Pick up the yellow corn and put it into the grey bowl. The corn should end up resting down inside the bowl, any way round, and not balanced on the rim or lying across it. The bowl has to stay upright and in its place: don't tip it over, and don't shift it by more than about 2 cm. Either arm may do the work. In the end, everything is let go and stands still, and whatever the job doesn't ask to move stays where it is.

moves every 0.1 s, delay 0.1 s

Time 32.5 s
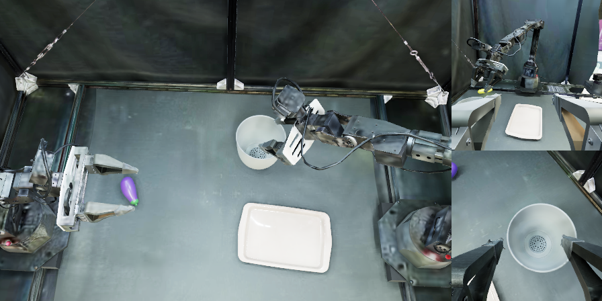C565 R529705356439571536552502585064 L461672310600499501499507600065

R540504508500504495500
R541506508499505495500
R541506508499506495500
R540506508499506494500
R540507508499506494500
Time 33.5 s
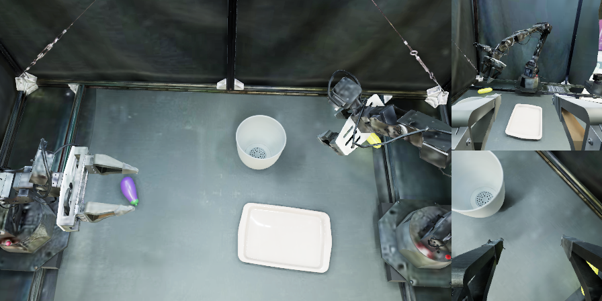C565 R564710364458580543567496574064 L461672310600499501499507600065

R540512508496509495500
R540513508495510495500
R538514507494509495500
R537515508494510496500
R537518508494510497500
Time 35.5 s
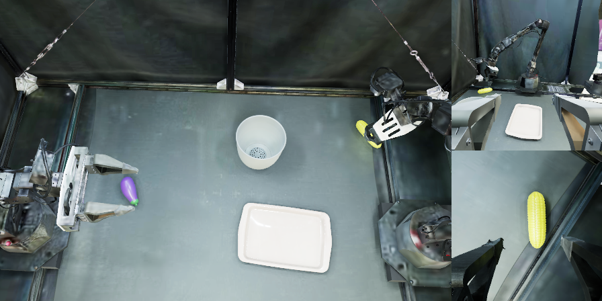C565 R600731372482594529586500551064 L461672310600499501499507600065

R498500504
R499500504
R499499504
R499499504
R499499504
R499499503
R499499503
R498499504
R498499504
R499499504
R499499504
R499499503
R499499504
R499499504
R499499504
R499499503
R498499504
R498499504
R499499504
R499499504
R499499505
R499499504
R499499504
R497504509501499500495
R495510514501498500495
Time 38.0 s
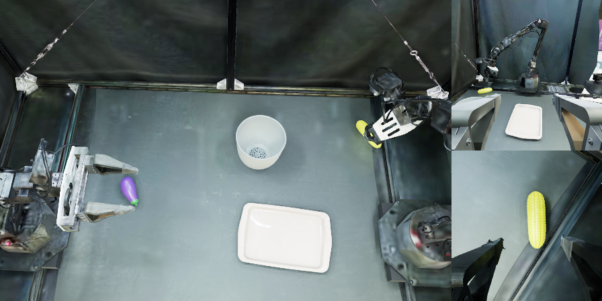C565 R600732372482594529586501550063 L461672310600499501499507600065

R495517518501498500492
R494522520500498500492
R494523517501499500492
R495522513501499500492
R495519509501499500493
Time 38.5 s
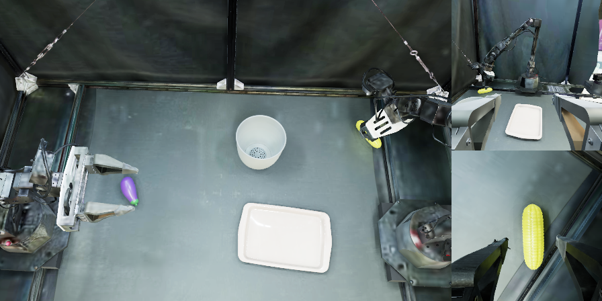C565 R599741378482594529586500552050 L461672310600499501499507600065

R495517506500499501495
R496514504
R496512502
R497507502500500500495
R498504500500499500495
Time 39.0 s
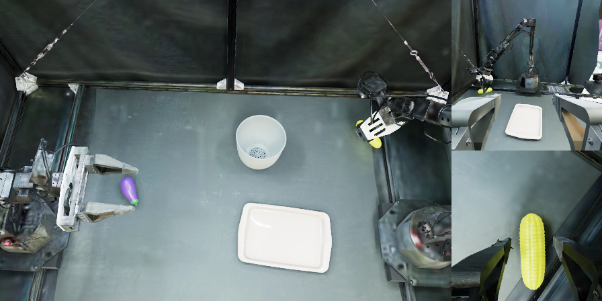C565 R598746380482594529586500551044 L461672310600499501499507600065

R498502500500499500492
R498501500500499500492
R498502499499499499492
R498502499499499499492
R497502498499499500492
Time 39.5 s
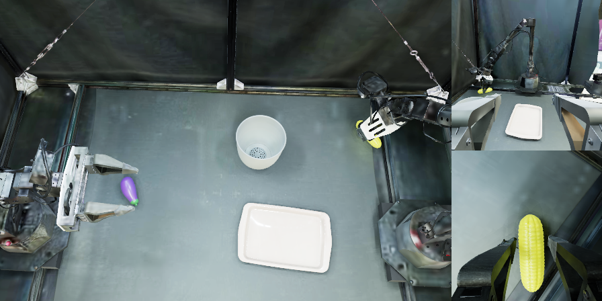C565 R598746380482594530586500551030 L461672310600499501499507600065

R497501499500499500492
R497501500500499500492
R497501500500499500495
R497502498499498500495
R496493498499498500506
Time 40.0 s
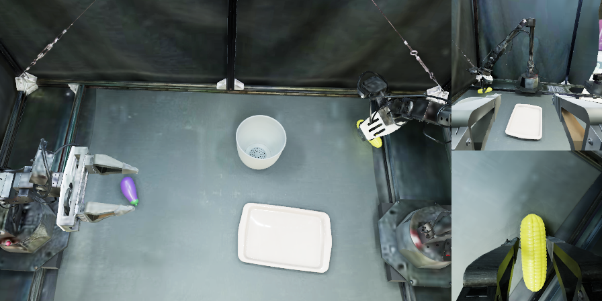C565 R598746381482594530586500551027 L461672310600499501499507600065

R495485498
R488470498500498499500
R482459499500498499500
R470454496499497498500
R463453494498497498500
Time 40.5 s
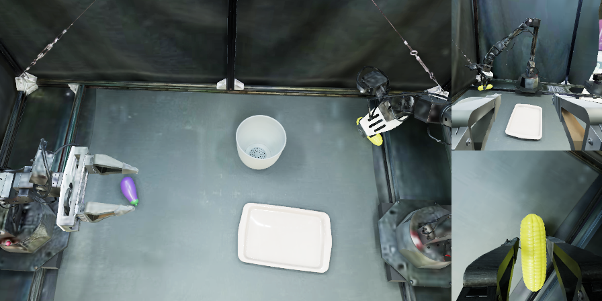C565 R594735378483595526587502550026 L461672310600499501499507600065

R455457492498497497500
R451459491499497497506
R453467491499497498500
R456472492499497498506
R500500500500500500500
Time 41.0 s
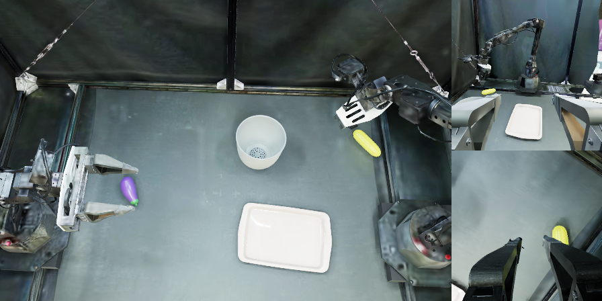C565 R575720373486597521586501551020 L461672310600499501499507600065

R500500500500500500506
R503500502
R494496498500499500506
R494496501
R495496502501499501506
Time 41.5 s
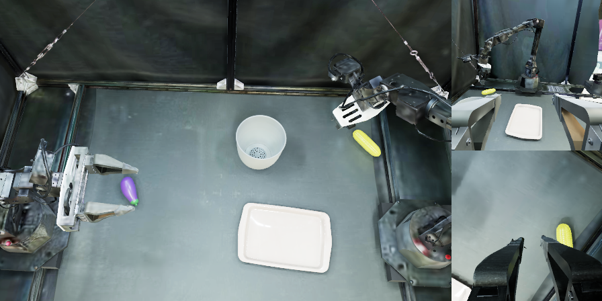C565 R576722372487597520587502550015 L461672310600499501499507600065

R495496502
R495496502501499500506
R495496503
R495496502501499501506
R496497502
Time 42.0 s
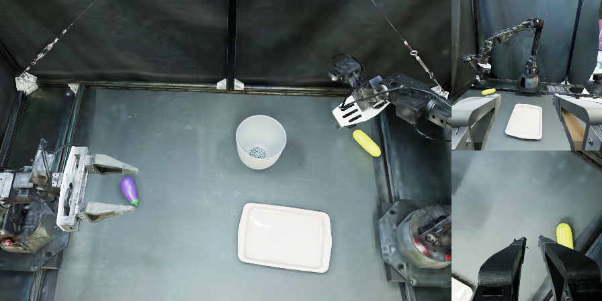C565 R576721372487597520587502550010 L461672310600499501499507600065

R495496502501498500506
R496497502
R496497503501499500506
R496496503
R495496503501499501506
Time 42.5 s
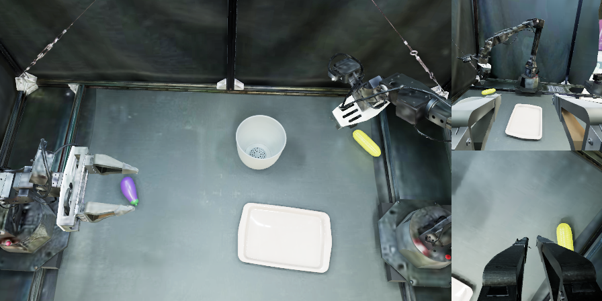C565 R576721372487597520587502550004 L461672310600499501499507600065

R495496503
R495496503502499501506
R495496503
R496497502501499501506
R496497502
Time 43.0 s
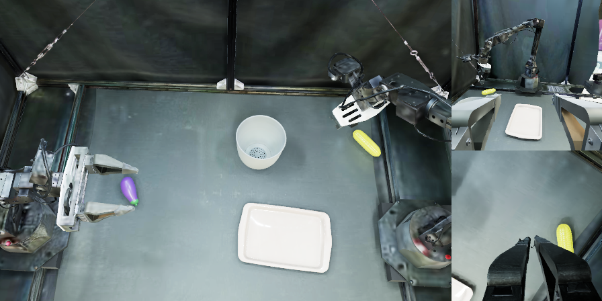C565 R576721372487597520587502550000 L461672310600499501499507600065

R496497502
R506501500502497500540
R515505498502495501540
R527509495502494501540
R535511493502495501521
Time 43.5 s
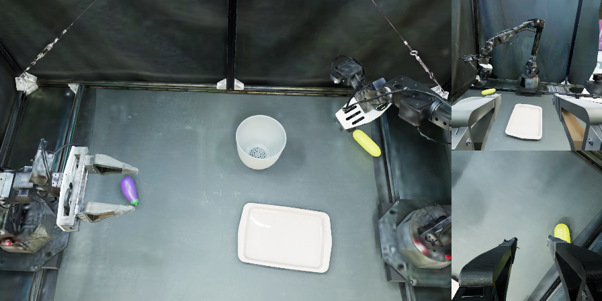C565 R580723371485597521584501555044 L461672310600499501499507600065

R531510493502496501509
R527511493502496501500
R523511494501496501500
R520509495501497501500
R517508496501498501500
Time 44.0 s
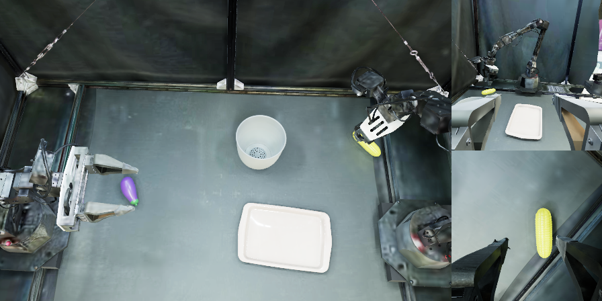C565 R592728369483596523580500560052 L461672310600499501499507600065

R511506496
R507507498500498500500
R505508498
R505509498
R505510498499499500500
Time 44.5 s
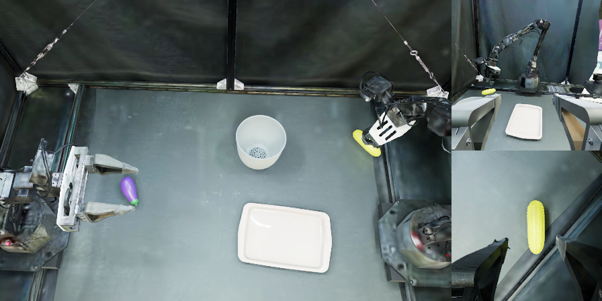C565 R596730368482595524578499562052 L461672310600499501499507600065

R505511498499498500500
R505511498
R504509498
R502506498
R500504498
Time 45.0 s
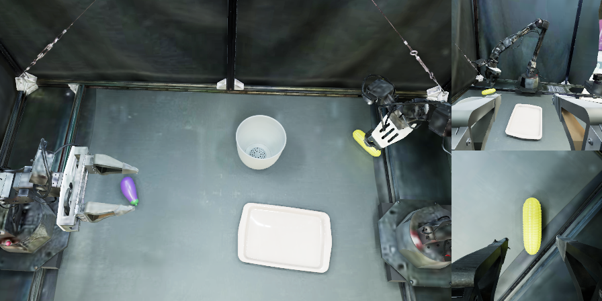C565 R598732369481595524578499563052 L461672310600499501499507600065

R500504497
R500504498
R500504497
R500504498
R500504498
R500504498
R500503498
R500503498
R500503498
R500503498
R500502498
R500502499
R500502498
R500502498
R500502498
R500502499
R500502498
R501502498
R501502499
R500502499
R500502498
R500502498
R500502498
R499504500
R498507501
R497508502
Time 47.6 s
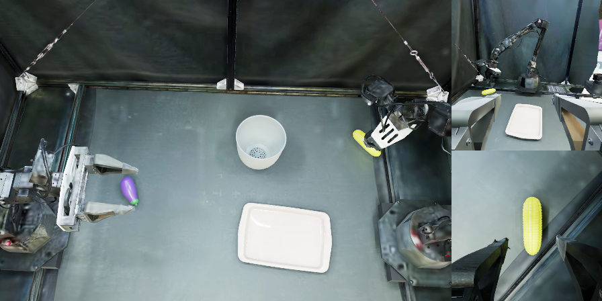C565 R598733369482595524578499563052 L461672310600499501499507600065

R496509503
R496506502
R496506501
R496507501
R496506501
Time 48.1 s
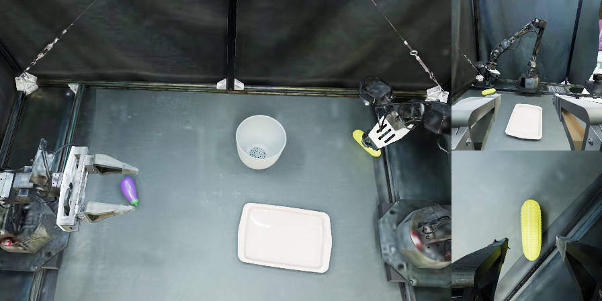C565 R597736370482595524578499562052 L461672310600499501499507600065

R496507500
R496508500
R496507500
R496507499
R497508499
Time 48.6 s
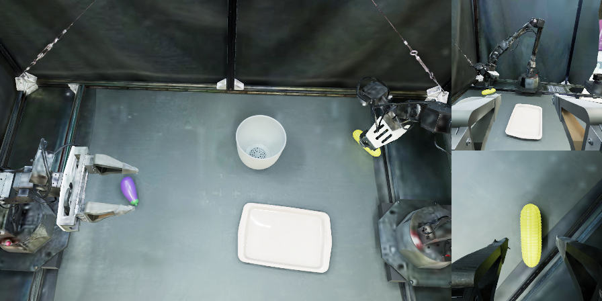C565 R597738371482595524578499562052 L461672310600499501499507600065

R497507499
R497508499
R497509498
R497508498
R497508497
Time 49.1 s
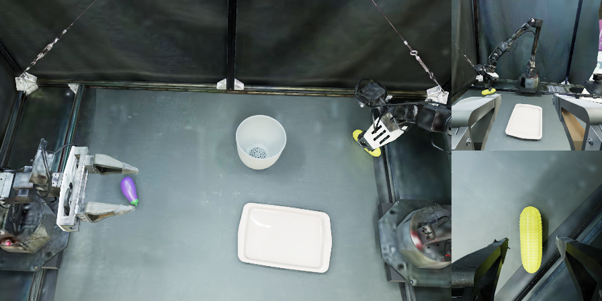C565 R597741372482595524578499562052 L461672310600499501499507600065

R497509498
R497508498
R497508497
R497509497
R497508496
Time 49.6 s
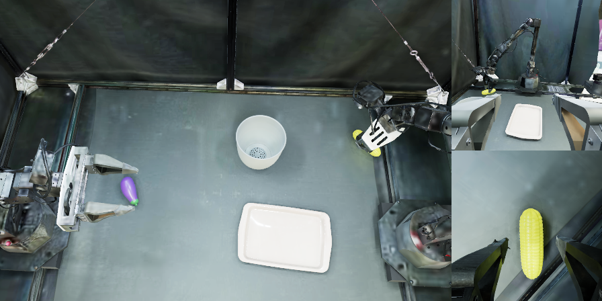C565 R596744372482595524578499562052 L461672310600499501499507600065

R498508497
R498509497
R498508497
R498508497
R498509497
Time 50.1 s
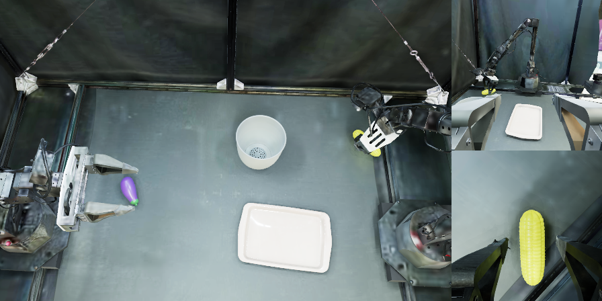C565 R596746372482595524578499562052 L461672310600499501499507600065

R498509496
R498509497
R500500500500500500500
R500500500
R500500499
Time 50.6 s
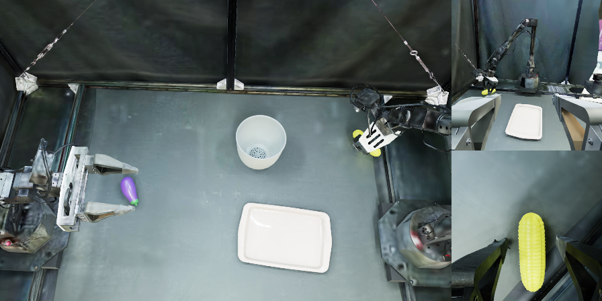C565 R596748373481595525579499562052 L461672310600499501499507600065

R500498500
R499498500
R499498500
R499498501
R499498501
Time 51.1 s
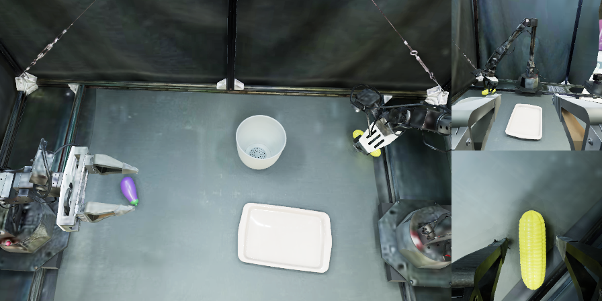C565 R596748372482595524579500562052 L461672310600499501499507600065

R499498501
R499498501501500501494
R498498501501499500494
R499498502501500500488
R499498501500500500488
R499498501501500500488
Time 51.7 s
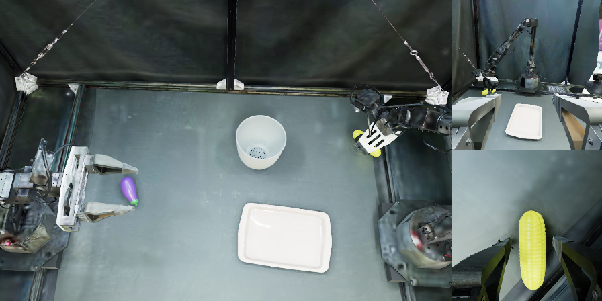C565 R596748372482595524579499562039 L461672310600499501499507600065

R499498501501499500488
R499498501501499500488
R498498500500500500488
R498498500500500500488
R498498500500499501488
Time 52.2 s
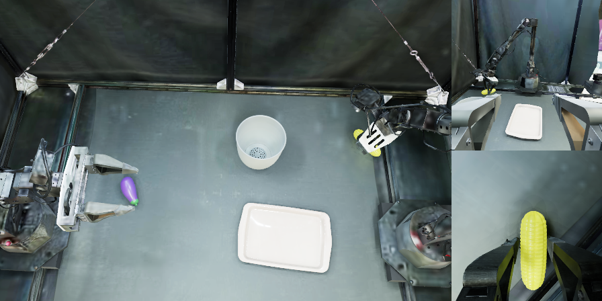C565 R596748372482595524579499561026 L461672310600499501499507600065

R498498501501499501488
R499498501501499500494
R499498501501500500494
R499491500500500500494
R497482500500500500504
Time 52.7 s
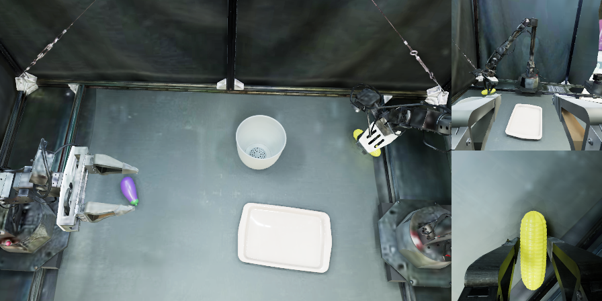C565 R596747372482595524579500562026 L461672310600499501499507600065

R490469499499499499500
R483459501499498498500
R471453500498497497500
R464451498498497496500
R456454496498497496500
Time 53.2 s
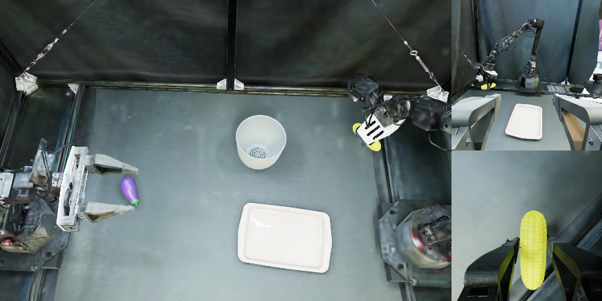C565 R589732370485597519580501560026 L461672310600499501499507600065

R452457495498497496500
R454464496498498497500
R457471496498498497500
R462478497498498497500
R461480496498498498500
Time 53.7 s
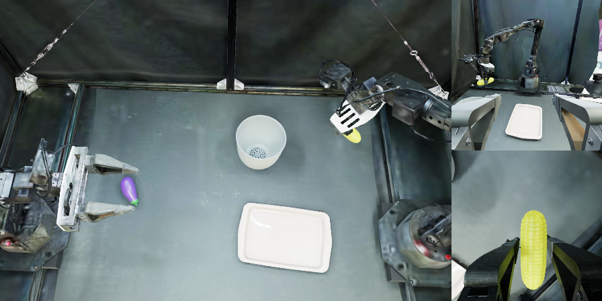C565 R571719367489599513579500561026 L461672310600499501499507600065

R459482495498498498500
R460483496498499498500
R459484495498499498500
R457485495498499498500
R459486495498498498500
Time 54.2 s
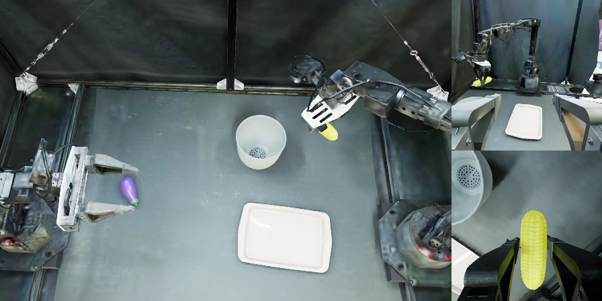C565 R555713365493599508579500561026 L461672310600499501499507600065

R457488495498498498500
R457490494498499498500
R458491494498499498500
R459492494
R463493495499499499500
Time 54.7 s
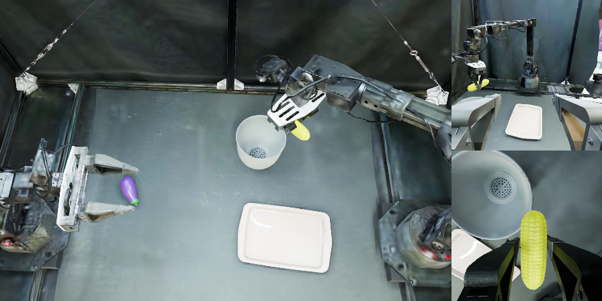C565 R538711362497600503579500562026 L461672310600499501499507600065

R467493496
R474494496499499499500
R479494497
R483494497
R484494497
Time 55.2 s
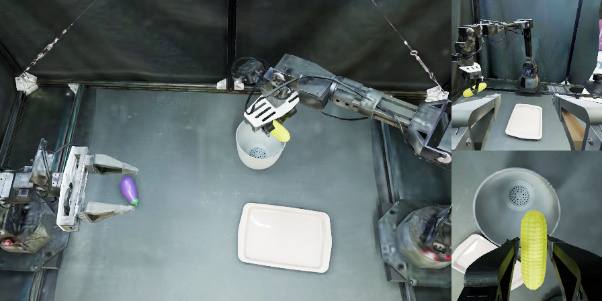C565 R529711361500600500578500562026 L461672310600499501499507600065

R485494498
R486494497500499501500
R487493497
R487494497
R487493497
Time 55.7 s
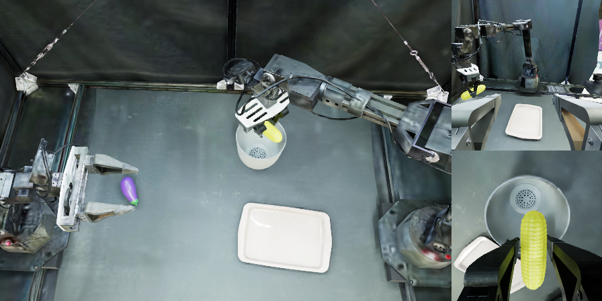C565 R525712361501600499578500562026 L461672310600499501499507600065

R490493498
R493492498
R495492499
R495492498
R495493498
R495493499
R495493498
R495493498
R495493498
R495493498
R495492499
R496493499
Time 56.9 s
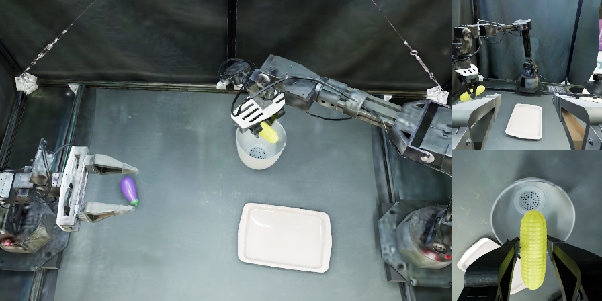C565 R523712360500600500578500562026 L461672310600499501499507600065

R498495500
R498495500
R498495500
R499495500
R499495500
R499496500
R499496500
R499496500
R499496500
R499496500
R499496500
R499496500
R499496500
R500506502
R501516504
R502530505
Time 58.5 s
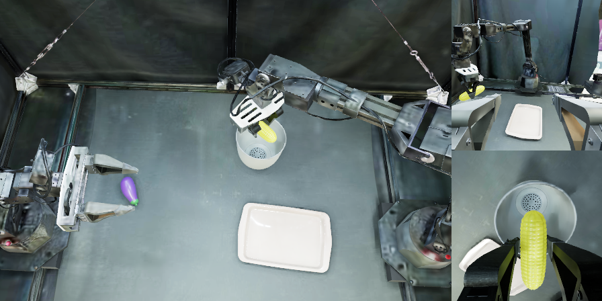C565 R521712361498600501578501563026 L461672310600499501499507600065

R505541504
R506536503
R506534503
R505536502
R505536502
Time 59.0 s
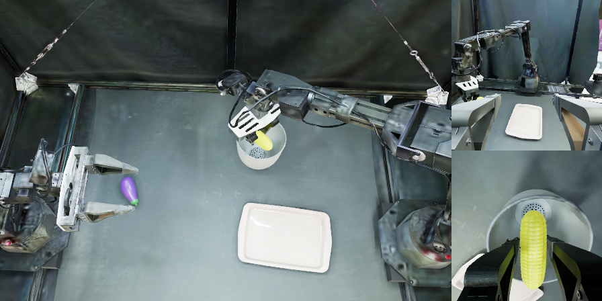C565 R521726362498600501578501563026 L461672310600499501499507600065

R506534501
R506528501
R506523501
R506519501
R506516501
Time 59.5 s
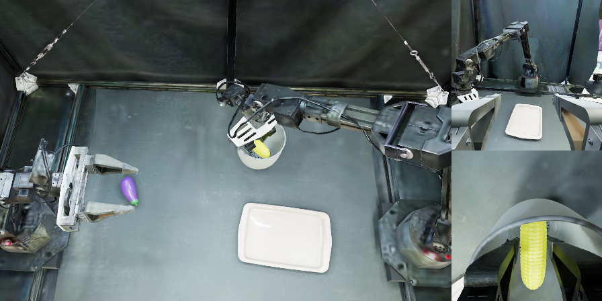C565 R521736362498600501578501563026 L461672310600499501499507600065

R506511501499500498514
R506508500499500498512
R506505501499500498507
R506503501
R505503501
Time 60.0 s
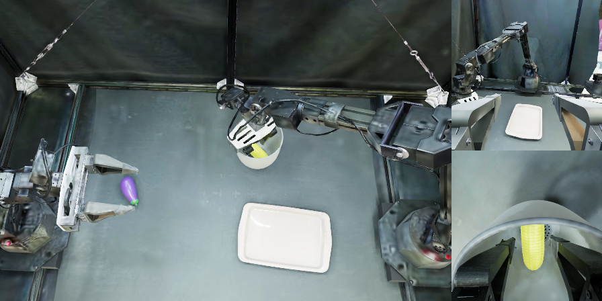C565 R521739362499600501578500563036 L461672310600499501499507600065

R505503501
R505494501
R505484502
R504466502
R501450504
R500440504
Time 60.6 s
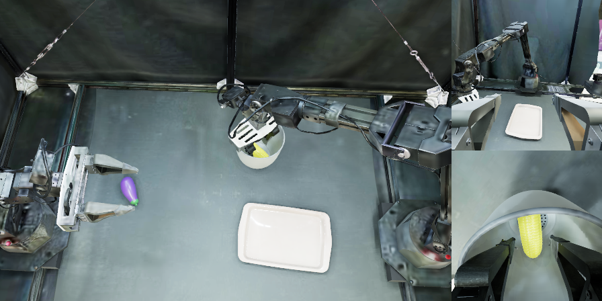C565 R523732361502600499578499563036 L461672310600499501499507600065

R501438503
R506441498501500502529
R510441494501500502529
R513448492501500502517
R513454490
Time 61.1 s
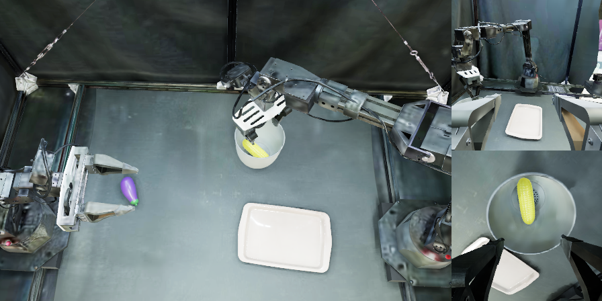C565 R525709359501600499578500563064 L461672310600499501499507600065

R508470494
R503483497
R500492499
R500493499
R500493499
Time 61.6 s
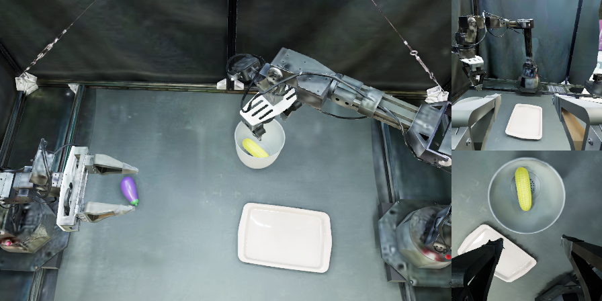C565 R528704358501600499578500563064 L461672310600499501499507600065

R500493499
R500493499
R500493500
R500493499
R499493499
R499493499
R500493500
R500493499
R500493499
R500493500
R500493500
R499493499
R500493500
R500493500
R499493499
R500493499
R499493499
R500494500
R500493500
R500493500
R500493500
R500493500
R500494500
R499496499
R500498499
hold
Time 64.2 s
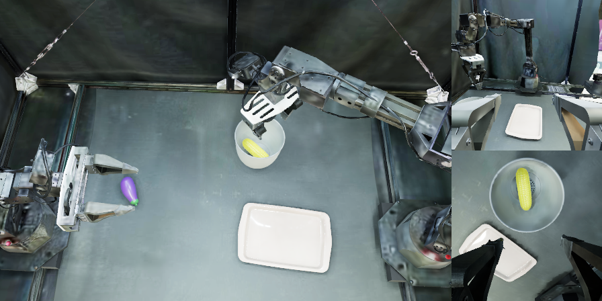C565 R527702358500600500578500563064 L461672310600499501499507600065

hold
hold
hold
hold
hold
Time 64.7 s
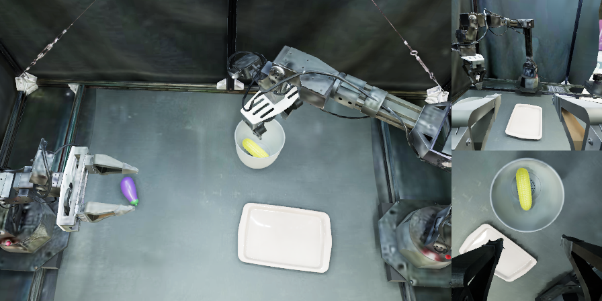C565 R527702358500600500578500563064 L461672310600499501499507600065

done
